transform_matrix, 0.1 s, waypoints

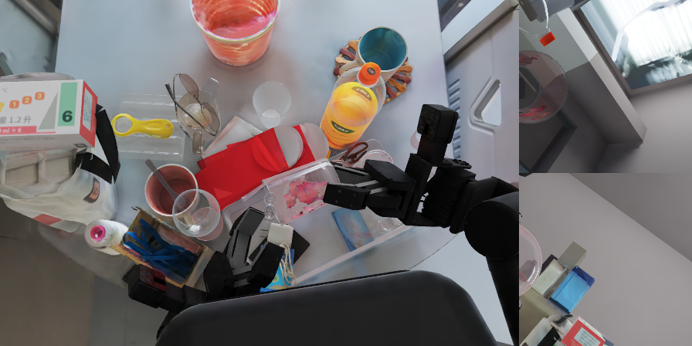R 276 -82 300, 15 94 32, 62 16 -77, 61. L 229 1 283, 68 -61 41, -62 -17 77, 87. Camera 159 20 898, 23 -3 -97, -14 -99 0
right matrix: 0.771 0.619 0.147 0.276 -0.309 0.161 0.937 -0.082 0.557 -0.768 0.316 0.300; gripper: 0.061
left matrix: 0.401 -0.618 0.676 0.229 0.770 -0.172 -0.614 0.001 0.496 0.767 0.407 0.283; gripper: 0.087

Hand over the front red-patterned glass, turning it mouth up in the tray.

right matrix: 0.767 0.625 0.145 0.276 -0.313 0.166 0.935 -0.082 0.560 -0.763 0.323 0.303; gripper: 0.048
left matrix: 0.400 -0.621 0.674 0.234 0.773 -0.167 -0.612 -0.004 0.493 0.765 0.414 0.288; gripper: 0.088
